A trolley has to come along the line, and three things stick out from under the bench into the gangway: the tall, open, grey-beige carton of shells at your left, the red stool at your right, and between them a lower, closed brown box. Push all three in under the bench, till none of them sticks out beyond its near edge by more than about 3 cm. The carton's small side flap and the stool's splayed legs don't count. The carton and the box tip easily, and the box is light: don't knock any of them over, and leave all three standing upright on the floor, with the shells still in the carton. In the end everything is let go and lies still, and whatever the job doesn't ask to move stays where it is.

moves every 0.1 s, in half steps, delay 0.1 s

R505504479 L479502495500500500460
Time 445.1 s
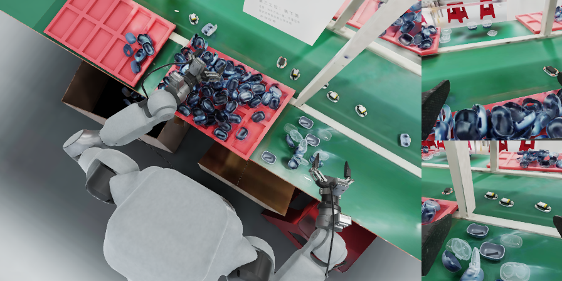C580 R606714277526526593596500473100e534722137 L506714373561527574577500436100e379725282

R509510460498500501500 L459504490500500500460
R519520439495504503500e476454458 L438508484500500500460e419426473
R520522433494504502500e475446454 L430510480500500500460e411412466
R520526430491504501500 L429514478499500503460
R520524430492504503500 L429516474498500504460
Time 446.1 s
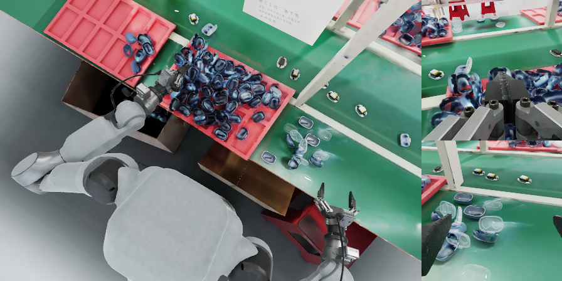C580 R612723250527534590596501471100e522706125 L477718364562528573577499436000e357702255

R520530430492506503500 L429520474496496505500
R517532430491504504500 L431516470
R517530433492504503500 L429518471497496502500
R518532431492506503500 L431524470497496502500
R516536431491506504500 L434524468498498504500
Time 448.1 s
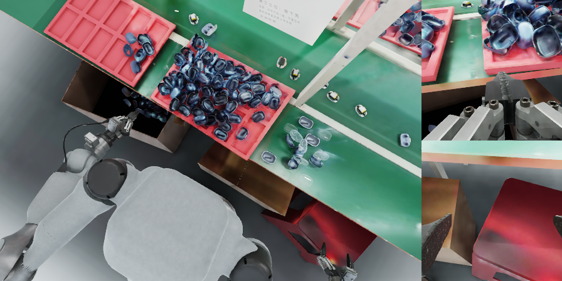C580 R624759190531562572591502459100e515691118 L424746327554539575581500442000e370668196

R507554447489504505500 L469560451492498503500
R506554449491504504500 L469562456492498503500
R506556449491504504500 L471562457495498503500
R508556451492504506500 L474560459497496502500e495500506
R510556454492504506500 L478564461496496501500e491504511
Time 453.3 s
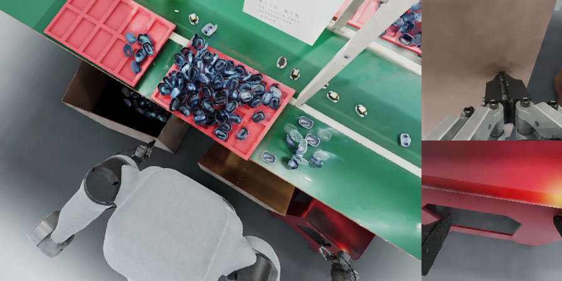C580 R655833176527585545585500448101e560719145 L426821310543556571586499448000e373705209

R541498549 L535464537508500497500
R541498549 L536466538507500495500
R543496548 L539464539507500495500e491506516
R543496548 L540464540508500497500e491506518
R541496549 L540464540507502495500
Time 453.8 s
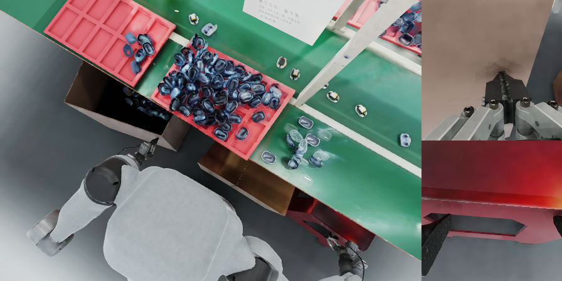C580 R665833187528585545585500448101e569721153 L431818313543556571586499448000e373705210

R540498548 L540464540507502495500
R541498549 L538464542507500495500
R537496543 L538464542508500497500
R529496538 L537464540508500497500
R521498527 L536464541507500495500
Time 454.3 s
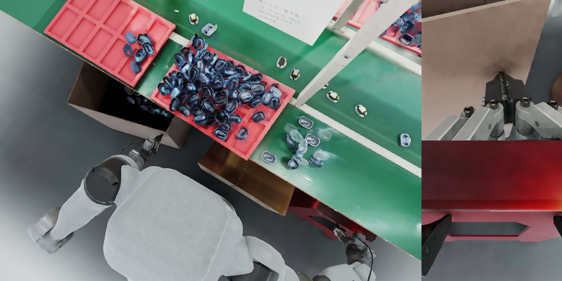C580 R674833197528585545585500448101e577722163 L437815317543556571586499448000e372706212

R518498522 L536464541507502495500
R499498498 L536464541508502497500
R481500476 L534464542508500497500
R461506457 L534464542507500495500
R448510453 L534464542507500495500
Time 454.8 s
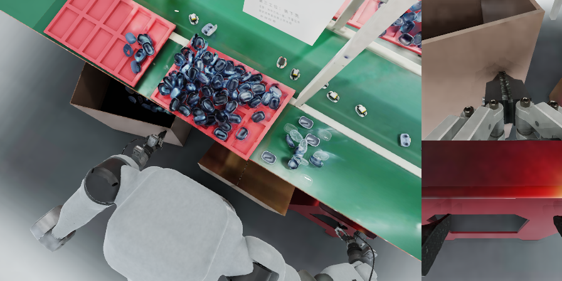C580 R674833196528584546585500448101e577721164 L442812322544556570585499448000e373708213

R439510454 L534464542506500498500
R437510458 L533464541506500498500
R434510468 L531462542508500497500
R433508473 L531462542508500497500
R429508481 L531462542508500497500
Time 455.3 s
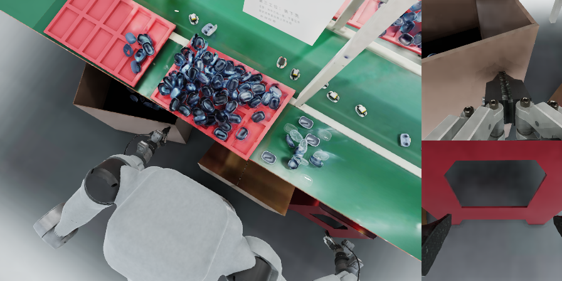C580 R659836186528585546585500448101e564722150 L447809326544556570585499448000e374710215

R428508484 L531462542507500495500
R427508489 L518468534507500495500
R427508492 L509472523508498497500
R427510499 L485484510506496498500
R428510501502500499500 L467492501506494498500
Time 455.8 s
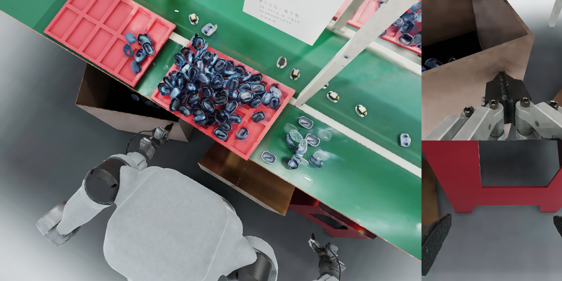C580 R642839183528585545585500448101e549721141 L450806329544555571585499448000e374712215

R429510505 L442508494503492501500
R427510507503500498500 L430522487498492501500e488478494
R429510513 L427528485498492501500e488480496
R427512511503500498500 L426526488499492503500
R431510516 L424528492497490502500
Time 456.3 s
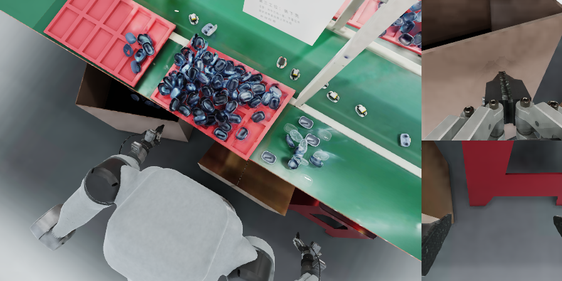C580 R624842184529583547585500448101e534721136 L437809328540553575589499454000e372708214

R426514517504500499500 L424526496498490501500
R429512520 L424524499498488501500
R429516520504500499500 L423526497497488502500
R429514524 L425524501498488501500
R429516524503500498500 L425524501498488501500
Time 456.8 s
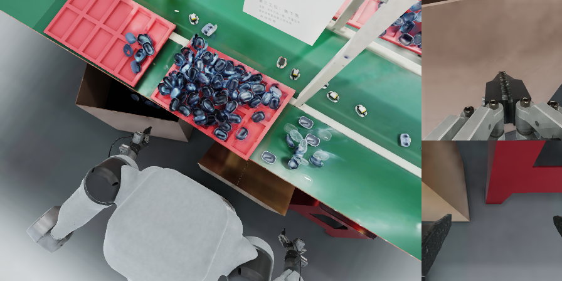C580 R607846188530581549585500448101e522721135 L419814327532554577593498463000e372706213

R430516526 L425524503498488501500
R430518526504500499500 L426522505499486503500
R434516528e474494498 L426522509499486503500
R434518528503500498500e479492498 L429522510498486501500
R431518533506500498500 L427522511498486501500
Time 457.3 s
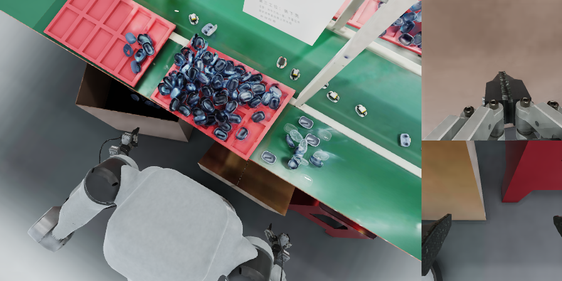C580 R591850195532579552585499448101e512721136 L401820328523556580596499474000e373707213

R428520533 L427522511500488500500
R434522531503500501500 L427522511500488500500
R438520533503500498500e493498500 L425522511498486501500
R438522538e502500499 L427520514498486501500
R432526535503498501500 L428520515498488501500
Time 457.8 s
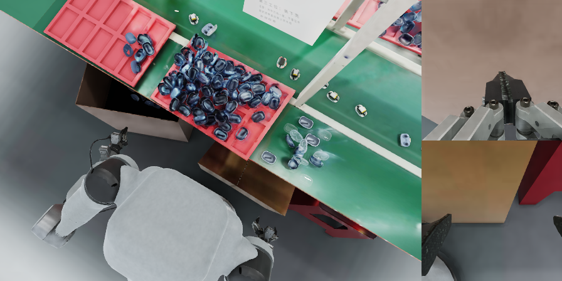C580 R576855203534577554585499448101e507721138 L383826330513557581599498485000e373710215

R434524535504500499500 L428522515499488503500
R438524538 L427522514499488503500
R440526539504500499500e508512509 L430522514500488500500
R442524542e519512506 L426520517500488500500
R438528540502498499500 L426520517498488501500
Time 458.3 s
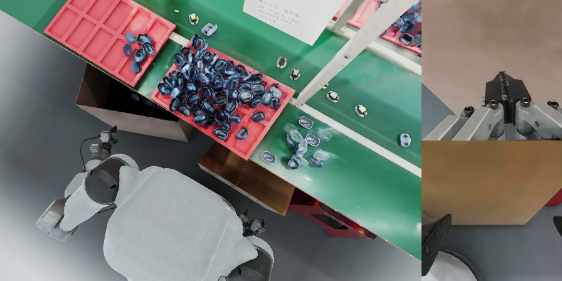C580 R561860212535574557585500448101e505724141 L366831332504558582600499495000e374714220

R439526545 L426520517498490501500
R441528545503500501500e506522523 L428520518498490501500
R449526545504500499500e519524521 L428522518498490501500
R446528545 L430522522500492500500
R444528546503500501500 L428522523500492500500
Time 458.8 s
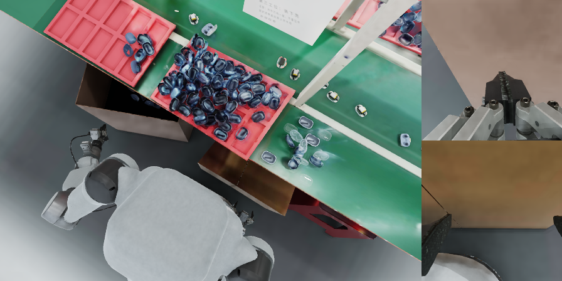C580 R548866223536572559586500448101e507729146 L348836336498559581600499504000e374719227

R464518529 L454514515
R471516525e522516514 L472508509
R474518523e529518514 L481506508500498500500
R463516535 L478506510
R478510520 L488502508
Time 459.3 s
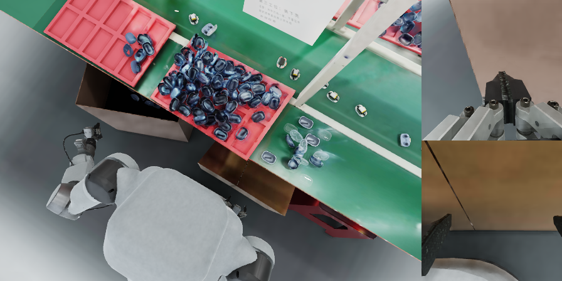C580 R539871231536572560585500448101e508733151 L339840339494559580600500507000e375723234

R483508514502500499500 L495500503
R486510512e521512512
R481510515e527512511
R484508516
R486506512
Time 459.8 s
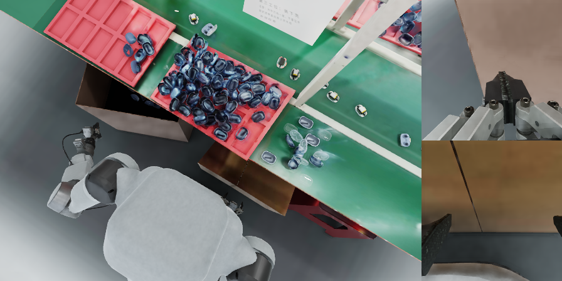C580 R535873235537571560586500448101e511736155 L338840340494559580600500507000e375723236

R490506510
R488506511e515508511
R489506512e520510511
R491504508
R495502503
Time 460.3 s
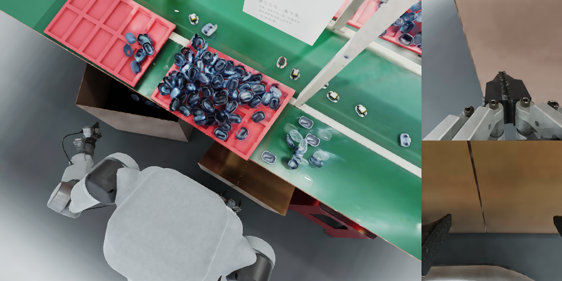C580 R533874238536571560586500448101e513738157 L338840340494559581600500507000e375723236

hold
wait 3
R507498510 L499498513
R512498518 L499496527
R520496532 L497492534
R525496536 L495492532
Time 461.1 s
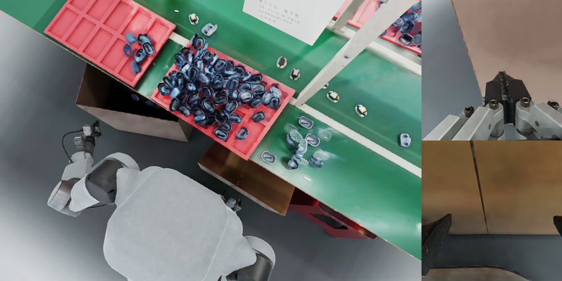C580 R534875240536571560586500448101e514739158 L338839343494559581600499507000e374723237

R528496541e531510513 L495496525
R530496540e536512514 L498496521
R527496547 L502492518
R525496551 L506488515
R530494554 L509484516
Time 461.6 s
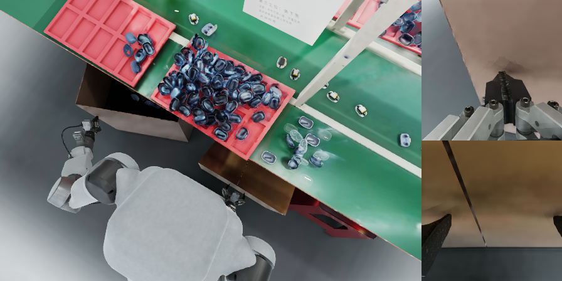C580 R540875248536572559585500448101e519741161 L338837349494559581600499508000e374723240

R535492561 L505484514
R537492557e534514528 L505480518
R536494556e535514529 L504476524
R534494557 L500474529
R533494555 L498472536
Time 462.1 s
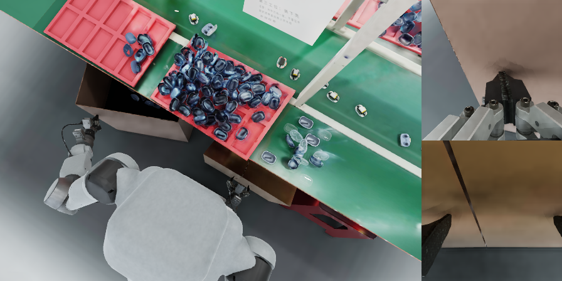C580 R547875260536572560585500448101e525744167 L338836349494561579600500508000e372722239

R532496553 L493468543
R532496553 L492464549507500500500
R531496549 L493464553507500500500
R529496546e528508530 L494464555507500500500
R523496533e529506524 L495464557507502500500
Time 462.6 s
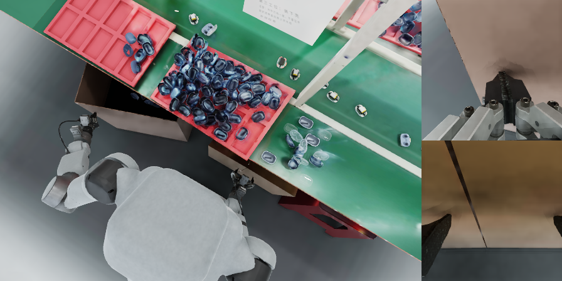C580 R553874271536571560585500448101e528746173 L336834353493561579600500509000e371721241

R518496526 L495464557507502500500
R504498502 L495464557506502501500
R493500486 L495464557506502501500
R477500463 L497464556507502500500
R467500445 L497466556507500500500
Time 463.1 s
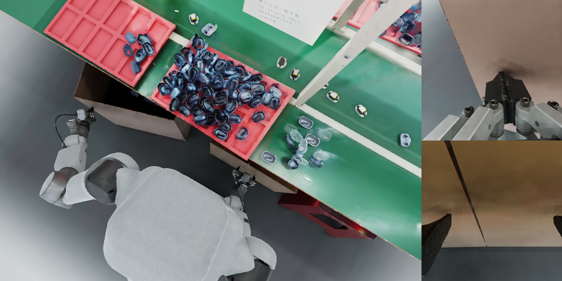C580 R554874273537571560585500448101e531746175 L333830360493562578600500508000e369720245

R462494438e501486458 L497466556507500500500
R464488440e505484458 L497466556507502500500
R465478449 L499464554507502500500
R463472450 L499464554507502500500
R468460457 L499466554506502498500
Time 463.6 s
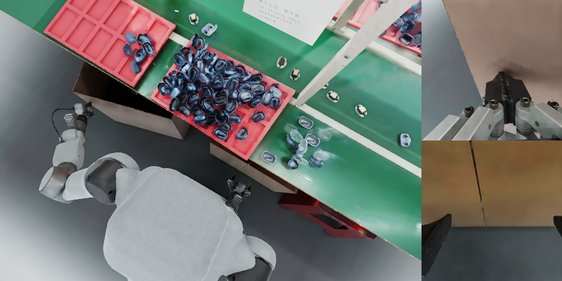C580 R547871259537571560585500448101e530742164 L331827366493561579600500509000e369720249

R472450463 L499466554
R476442473 L499466554
R480438478 L499466552506502501500
R483434482 L500466553506502501500
R485432486 L500466553506502501500
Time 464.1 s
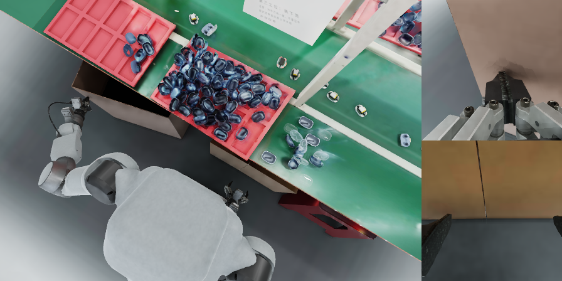C580 R541859251537571560585500448101e532734151 L328824373493561579600500509000e368719253

R489432491 L501466555507502500500
R491430494 L502466552506502498500
R495430496 L504468551
R495428496 L504468551
R497454499 L505468553506502501500
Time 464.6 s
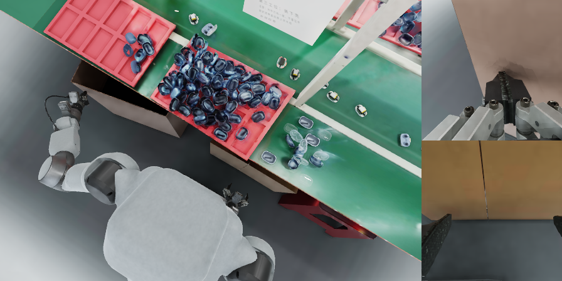C580 R539843248537571560585500448101e535726141 L326821380493561579600500509000e367718258

R498482504e493492490 L505468553
Re491498497 L506468552
L506468552504504499500
L506468552504504499500
L506466552504502499500
